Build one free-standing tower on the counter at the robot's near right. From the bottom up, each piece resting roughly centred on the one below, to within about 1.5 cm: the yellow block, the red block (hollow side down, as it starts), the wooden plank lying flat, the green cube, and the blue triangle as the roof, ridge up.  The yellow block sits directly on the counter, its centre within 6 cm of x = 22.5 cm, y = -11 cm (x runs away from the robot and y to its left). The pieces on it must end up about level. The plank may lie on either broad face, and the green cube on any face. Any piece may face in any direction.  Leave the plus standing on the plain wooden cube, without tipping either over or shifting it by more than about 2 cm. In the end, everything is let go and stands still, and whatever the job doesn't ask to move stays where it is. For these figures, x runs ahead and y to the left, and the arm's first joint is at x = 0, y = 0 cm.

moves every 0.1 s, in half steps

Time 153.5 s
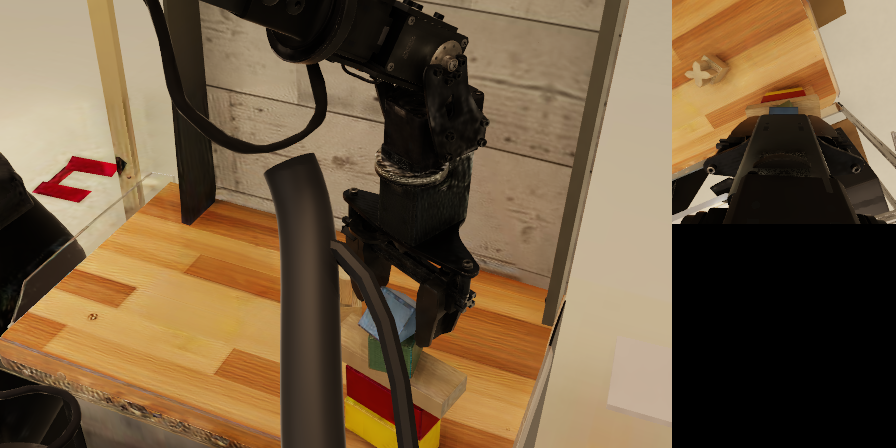C536 R511585342500600501435499576043

R505470503503500497500
R508442508506500493500
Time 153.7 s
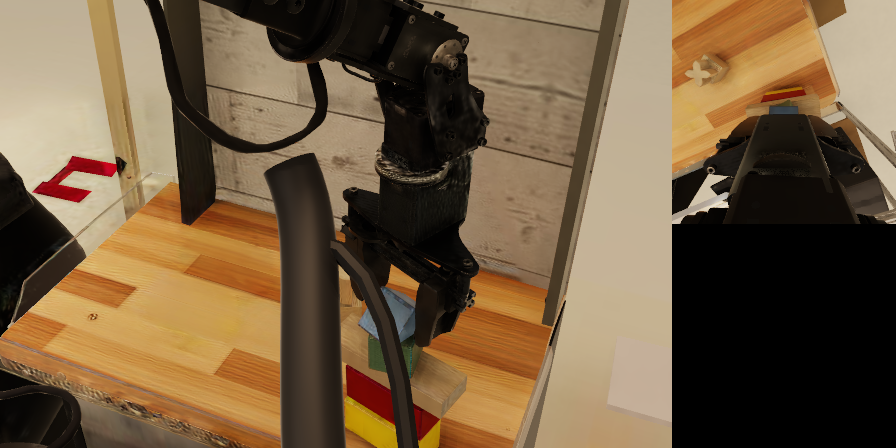C536 R511583342500600501435499576043

R505412503
R501388498501498496500
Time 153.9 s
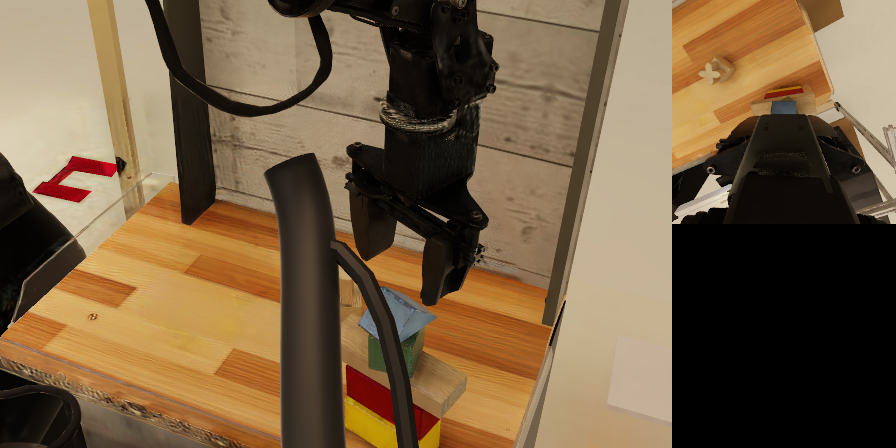C536 R512574342500600501434499575043

R499444498500500500500
R496508499499500504500
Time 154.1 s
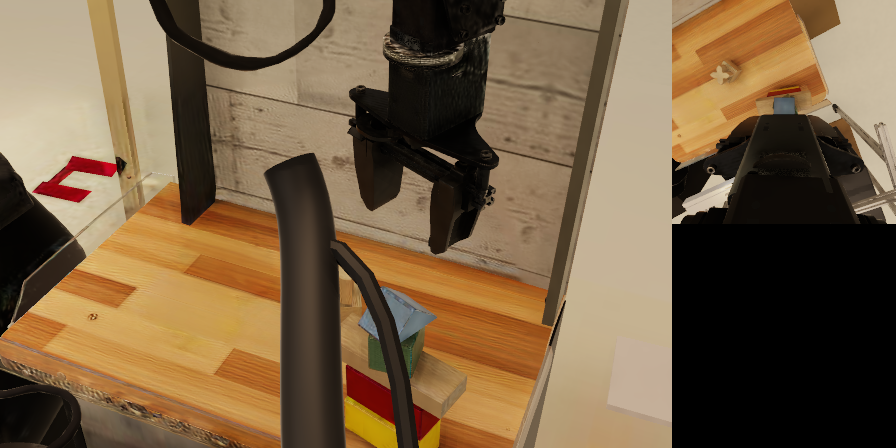C536 R512569343501600502434499575043

R495522497
R498508499
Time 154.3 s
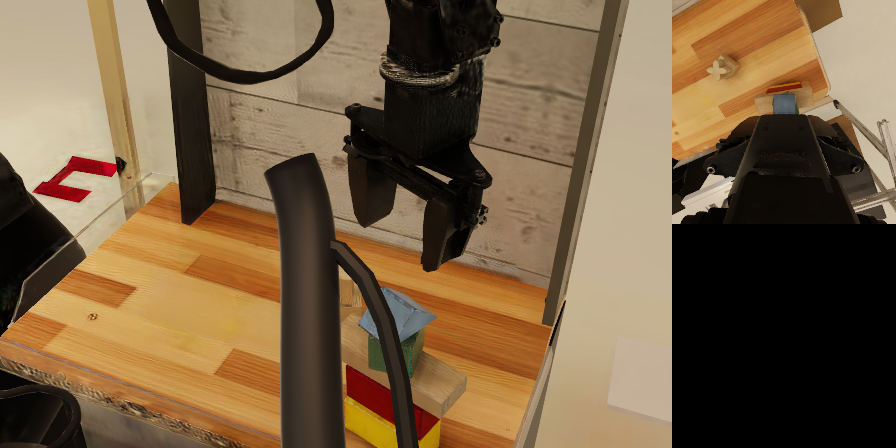C536 R511571342499600501434499575043

hold
hold
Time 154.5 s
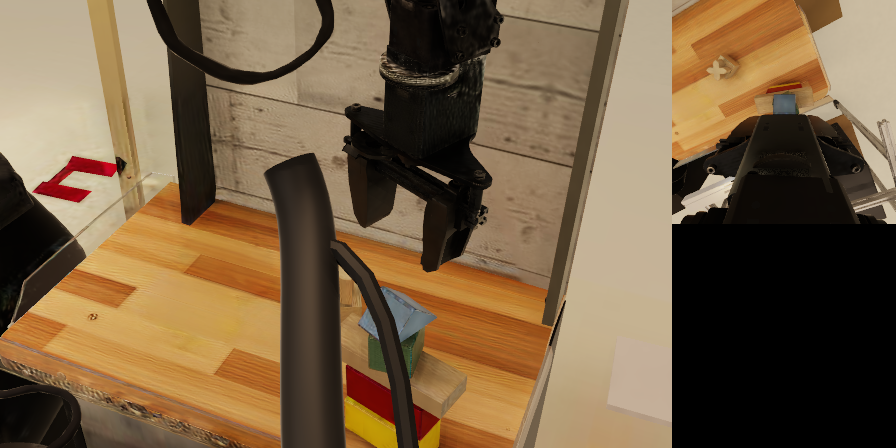C536 R511571342499600501434499575043

hold
hold
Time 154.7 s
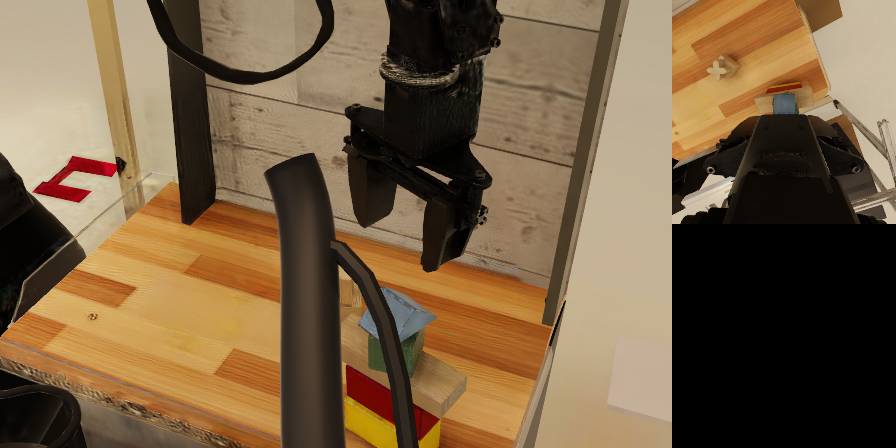C536 R511571342499600501434499575043

hold
hold
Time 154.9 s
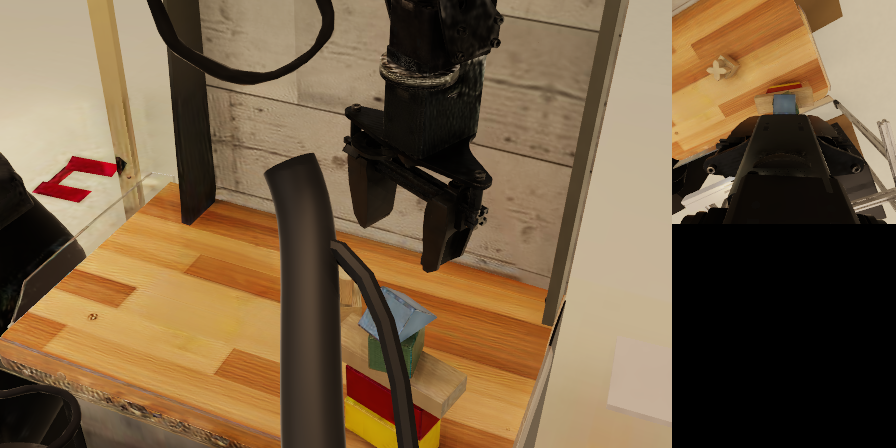C536 R511571342499600501434499575043

hold
hold
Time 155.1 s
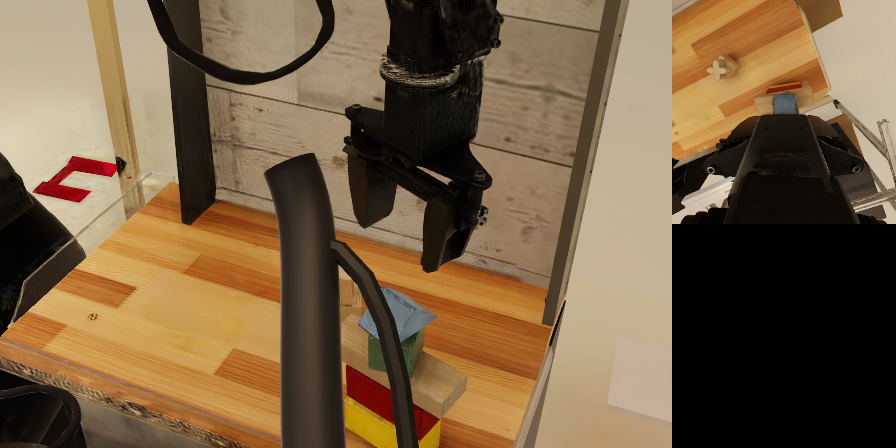C536 R511571342499600501434499575043

hold
hold
